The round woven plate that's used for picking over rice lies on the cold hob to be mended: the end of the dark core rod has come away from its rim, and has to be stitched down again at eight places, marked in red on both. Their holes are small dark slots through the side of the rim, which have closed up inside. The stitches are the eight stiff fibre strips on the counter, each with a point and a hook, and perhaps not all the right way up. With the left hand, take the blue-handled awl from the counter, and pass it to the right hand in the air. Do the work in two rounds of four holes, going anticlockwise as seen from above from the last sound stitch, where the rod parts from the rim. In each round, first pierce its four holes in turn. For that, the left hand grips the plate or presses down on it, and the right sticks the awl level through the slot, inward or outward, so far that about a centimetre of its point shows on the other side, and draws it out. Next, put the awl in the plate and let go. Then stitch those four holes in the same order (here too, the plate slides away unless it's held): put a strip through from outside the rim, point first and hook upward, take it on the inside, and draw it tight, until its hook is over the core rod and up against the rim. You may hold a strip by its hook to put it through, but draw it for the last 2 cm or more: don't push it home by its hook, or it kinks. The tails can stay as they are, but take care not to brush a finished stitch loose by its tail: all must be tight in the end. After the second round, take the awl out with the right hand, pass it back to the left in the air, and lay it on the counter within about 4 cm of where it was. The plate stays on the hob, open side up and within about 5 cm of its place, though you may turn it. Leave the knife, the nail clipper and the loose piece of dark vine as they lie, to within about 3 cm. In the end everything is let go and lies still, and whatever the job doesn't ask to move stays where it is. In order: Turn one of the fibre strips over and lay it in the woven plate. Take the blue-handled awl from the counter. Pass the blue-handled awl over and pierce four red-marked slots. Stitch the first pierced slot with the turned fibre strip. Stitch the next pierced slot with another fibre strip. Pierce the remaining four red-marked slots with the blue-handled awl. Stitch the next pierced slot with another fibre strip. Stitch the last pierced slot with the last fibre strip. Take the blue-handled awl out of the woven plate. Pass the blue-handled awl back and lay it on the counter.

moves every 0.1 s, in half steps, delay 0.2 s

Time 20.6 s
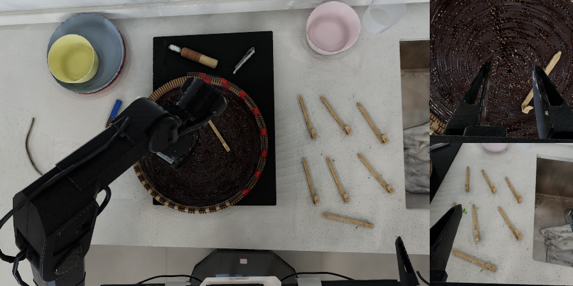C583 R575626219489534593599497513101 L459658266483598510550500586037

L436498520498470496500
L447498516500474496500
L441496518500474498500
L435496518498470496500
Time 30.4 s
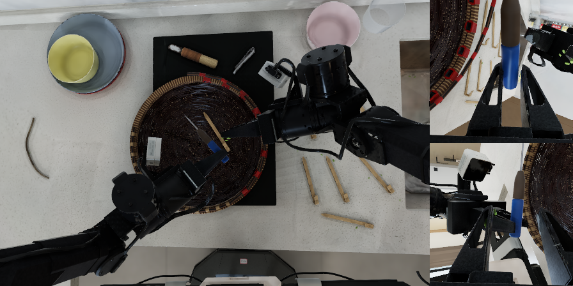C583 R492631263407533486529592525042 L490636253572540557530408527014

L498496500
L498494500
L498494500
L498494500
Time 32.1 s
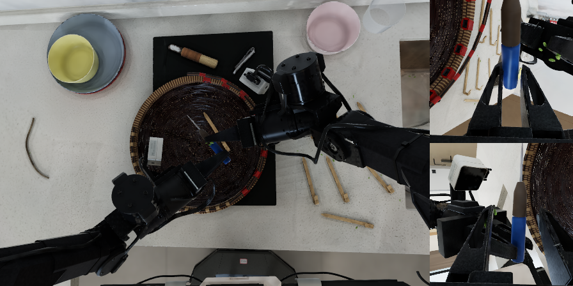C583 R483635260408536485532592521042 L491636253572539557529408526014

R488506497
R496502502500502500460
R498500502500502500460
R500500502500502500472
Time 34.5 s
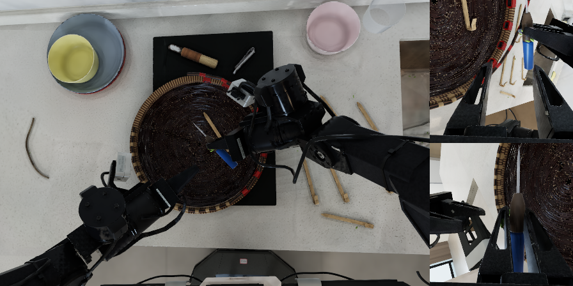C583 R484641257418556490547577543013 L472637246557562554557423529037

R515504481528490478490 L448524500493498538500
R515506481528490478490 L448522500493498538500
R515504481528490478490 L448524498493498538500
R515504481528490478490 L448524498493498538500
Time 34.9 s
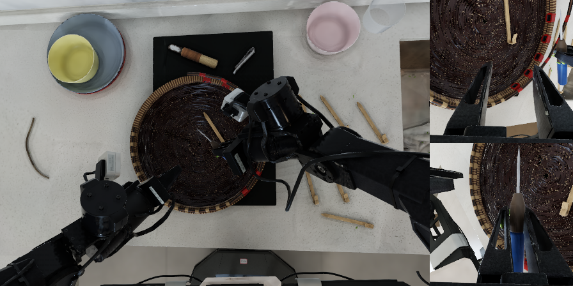C583 R487644255428570498555558560013 L462642245538577551575442532037

R515504479528490478490 L448524498493498538500
R515506479528490478490 L448526498493498538500
R515506479528490478490 L448528496493498540500
R515504481527490480490 L448530496491500539500
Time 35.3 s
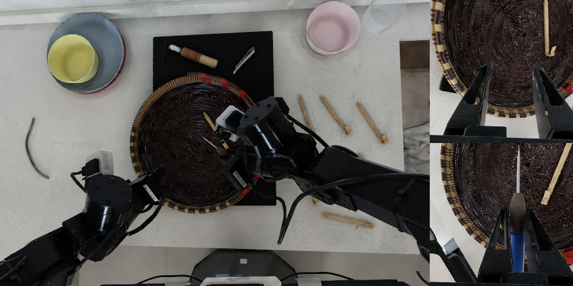C583 R491647251443582510559531574013 L450647245513586549588467535037

R513504483527490480490 L448528496491500539500
R513506483528490478490 L450532499491498537500
R511506483525490480490 L458534499494498532500
R507504484517494489490 L472528498495500520500
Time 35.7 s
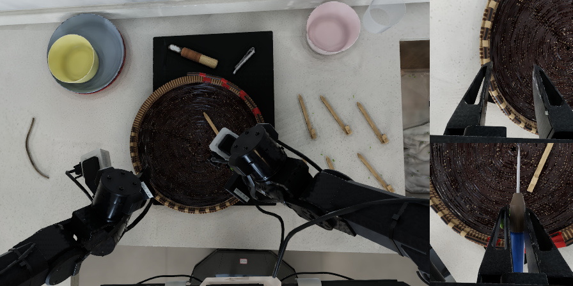C583 R494649249455586522557509581013 L442651244493589546593489536037

R503498492506498496490 L486528499495500510500
R502496498 L490528501
R502496502 L492530501
R500496502 L492528501
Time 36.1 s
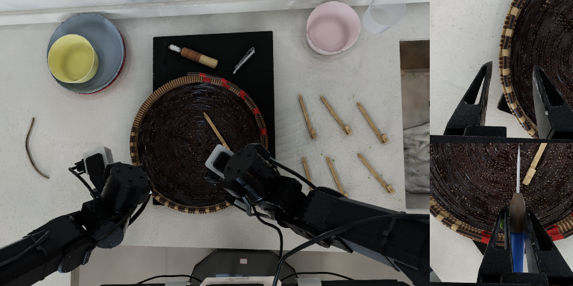C583 R495650247459587527555501583013 L438655245485588544593498536037

R500496502 L494524500
R502496502 L492522499
R500496502 L494522500
L494522500
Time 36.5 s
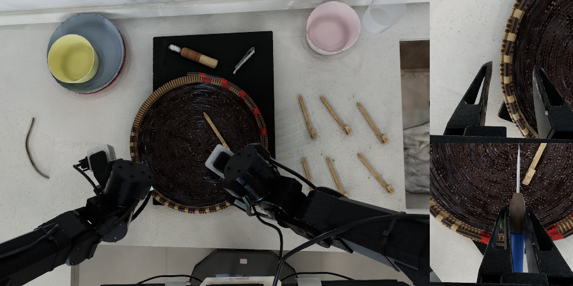C583 R495649247459587527556500583013 L438659246485588544593498536037

L494518498498500504500
L494512496
L496508496
L496506496
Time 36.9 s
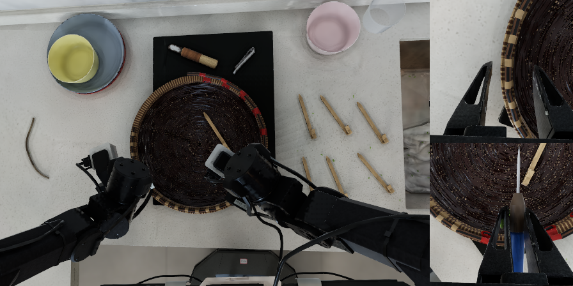C583 R494649247458587527556500583013 L437661247484588544593499536037

L496506496
L496506496
L496504498
hold
hold
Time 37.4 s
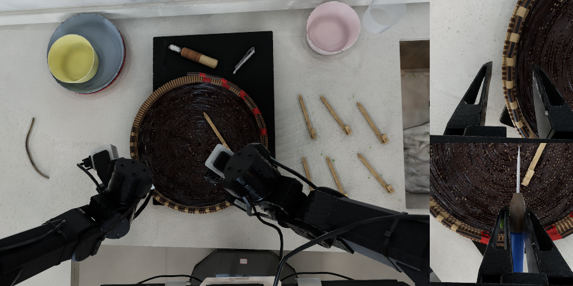C583 R494649247458587527556500583013 L437661246484589543593500536037

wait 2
L502520500
L502534500
L500538496
L498524498
L500512500
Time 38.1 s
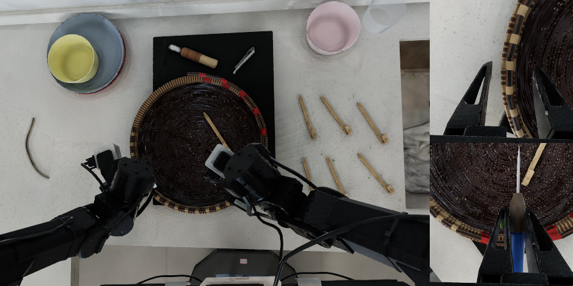C583 R494649247458587527556500583013 L437666246483588544593500536037

L500504500500500500462
L502502498500500500462
L502500500500500500477
L502500500500500498487
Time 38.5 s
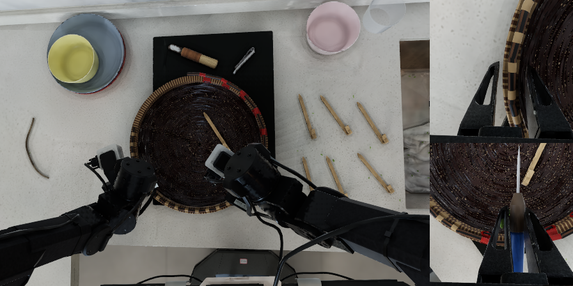C583 R494649247458587527556500583013 L437668246483588544593500536014

L502500498500500498487
L502500500500500500487
L504498494500496500490
L507498488500492500490
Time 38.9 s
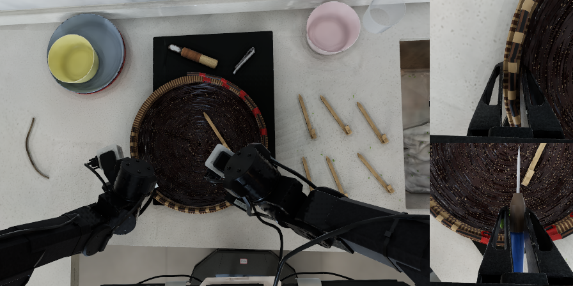C583 R494649247458587527556500583013 L437668246483588544593500536014

L505498484498490500490
L509500487498490500490
L509500487500490500490
L507500492
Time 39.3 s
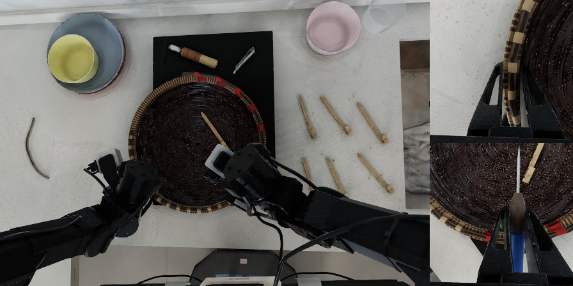C583 R494649247458587527556500583013 L437668244480589542590500544014

L509500491500496500490
L509502489500492500490
L509502489500492500490
L508502495
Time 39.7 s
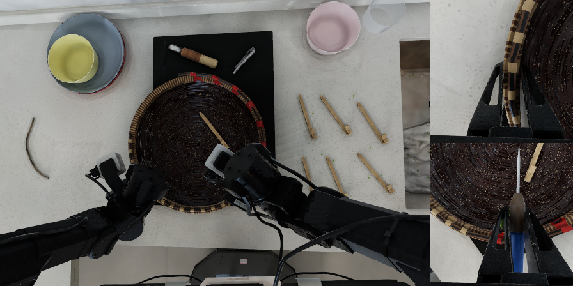C583 R494649247458587527556500583013 L438668242477588541587500549014

L506502498
L504500500
hold
hold
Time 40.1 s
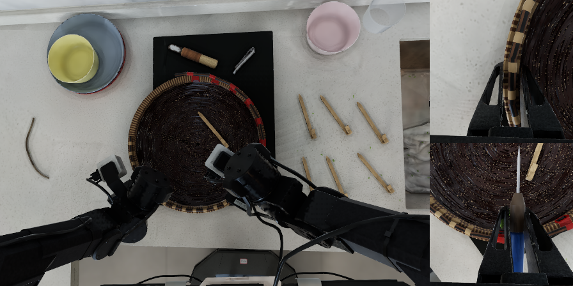C583 R494649247458587527556500583013 L438668241476588541586500551014

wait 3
R523504480
R545510461500502500490
R551512453500504500490
R551508453
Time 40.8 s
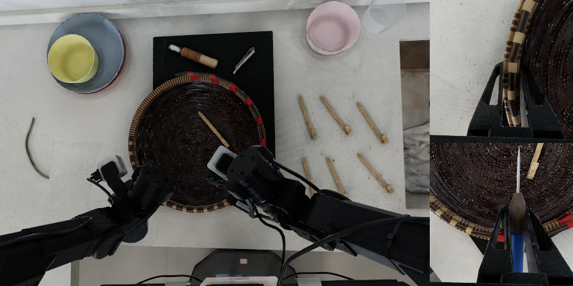C583 R498650244459587527555500583013 L438668242476588541586500551014

R553506452500506502490
R551506455
R551508455500504502490
R553510454
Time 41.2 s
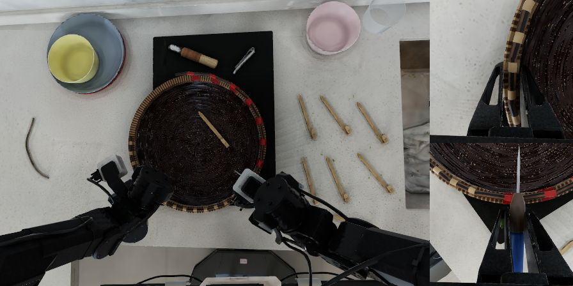C583 R509653234460587529558500581013 L438668242476588541586500551014

R551510455500504500490
R541530465
R530550472
R523546480
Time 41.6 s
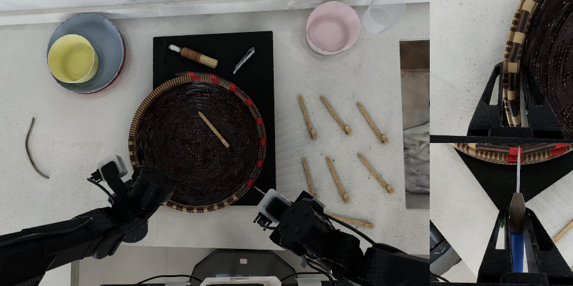C583 R516655228459586531560500580013 L438668242476588541586500551014

R513554487
R500558498
R504550496
R504534494496500494490
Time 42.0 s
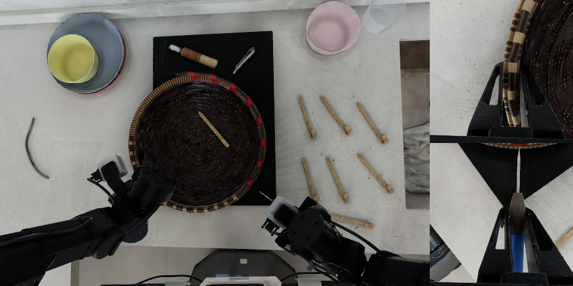C583 R517663226457585532560501580013 L438668242476588541586500551014

R496514502
R485506511
R479504517
R479504519
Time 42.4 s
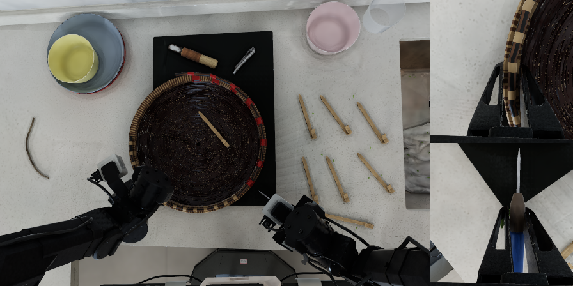C583 R516666226459586530560500580013 L438668242476588541586500551014

R481504515
R483502513
R485500509
R490502505
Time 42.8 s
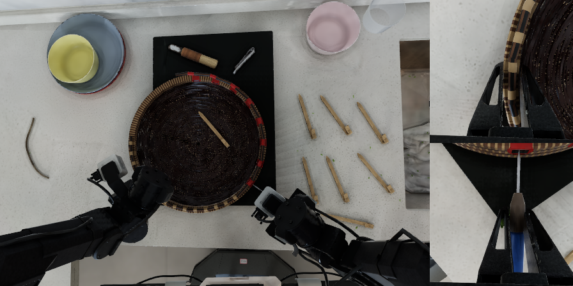C583 R513667230460586531561500579013 L438668242476588541586500551014

R489504507
R487504509
R485502509
R490502505
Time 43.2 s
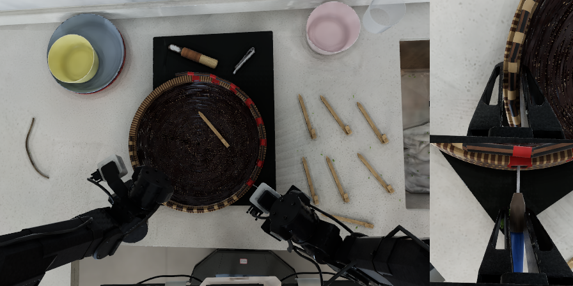C583 R511667231460586531561500579013 L438668242476588541586500551014

R496502502
hold
hold
hold
